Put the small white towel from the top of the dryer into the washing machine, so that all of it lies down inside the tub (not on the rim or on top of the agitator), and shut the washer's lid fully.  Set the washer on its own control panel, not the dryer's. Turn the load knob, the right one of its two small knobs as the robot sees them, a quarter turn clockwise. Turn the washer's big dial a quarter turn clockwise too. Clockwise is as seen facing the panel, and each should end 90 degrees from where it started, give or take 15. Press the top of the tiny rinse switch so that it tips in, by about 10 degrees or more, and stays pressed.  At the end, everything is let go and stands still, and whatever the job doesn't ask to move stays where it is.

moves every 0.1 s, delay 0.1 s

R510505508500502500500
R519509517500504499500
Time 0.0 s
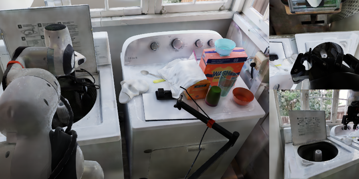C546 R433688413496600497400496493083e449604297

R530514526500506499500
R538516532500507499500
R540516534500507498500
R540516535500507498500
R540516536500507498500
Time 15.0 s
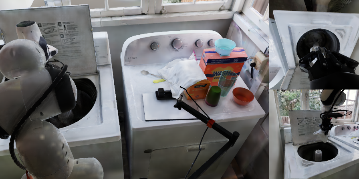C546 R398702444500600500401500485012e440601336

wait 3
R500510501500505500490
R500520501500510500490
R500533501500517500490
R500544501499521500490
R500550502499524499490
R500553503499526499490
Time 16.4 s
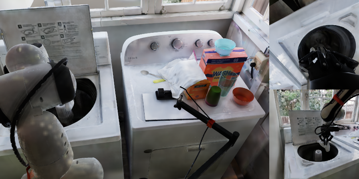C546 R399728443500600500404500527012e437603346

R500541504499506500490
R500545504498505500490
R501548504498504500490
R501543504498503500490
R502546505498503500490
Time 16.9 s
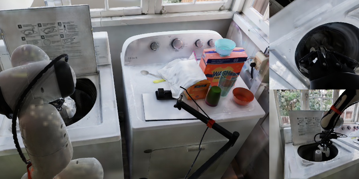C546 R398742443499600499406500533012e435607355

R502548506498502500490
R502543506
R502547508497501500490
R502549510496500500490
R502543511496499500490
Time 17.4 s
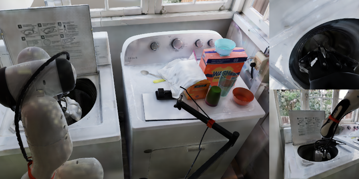C546 R398759442499600497406500534012e432613366

R501546514496497501490
R501550515496495501490
R501545515496495501490
R501549515496493501490
R501552515496491501490
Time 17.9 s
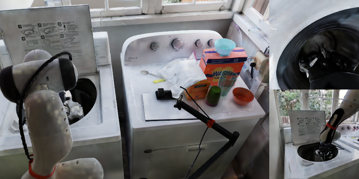C546 R398771443498600493405501531011e431620375

R501542513497493501490
R501546511497491501490
R502548509496489501490
R502541506496491501490
R501542506496491501490
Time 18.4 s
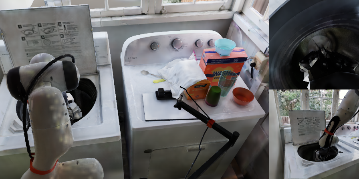C546 R398783446498600492403500522010e429628383

R501542503496491501490
R501544500495491500490
R500543498495492500490
R497545498495493501490
R495547497495493501490
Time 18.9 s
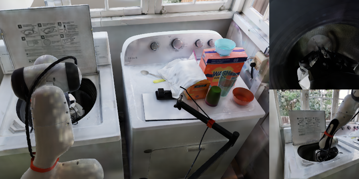C546 R399787449499600492401500515010e430632387

R494550496495494501490
R493552496495494501490
R493555496495494501490
R492557497494494501490
R491560497494494501490
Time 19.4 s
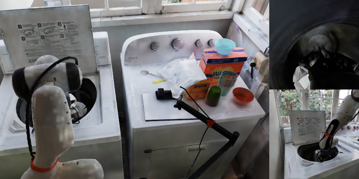C546 R400788449500600492401500511011e430633387

R490559497494495501490
R491554497495496501490
R493543501496497501490
R497530504498498501539
R500519506499498500539
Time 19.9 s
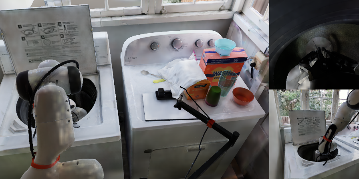C546 R398799446500599487400501507011e429640392

R500511507500498500538
R501506506500499500529
R502504502500499500520
R503502499499500500511
R504501497
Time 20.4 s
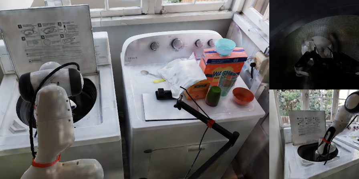C546 R397802449499599487400500506049e428645394

R503500497
R502499497
R501499497
R500499497
R500499497
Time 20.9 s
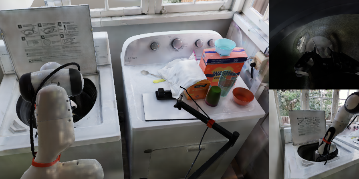C546 R398803449499599487400500506050e428645394

R500499497
R500499497
R500499497
R500498498
R500498498
R500498499
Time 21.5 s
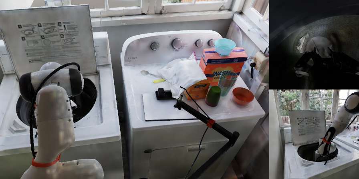C546 R398803448499599487400500506050e428645394

R500498499
R499498500
R500498500
R500498500
R500498500
R500498500
R500498500
R500498500
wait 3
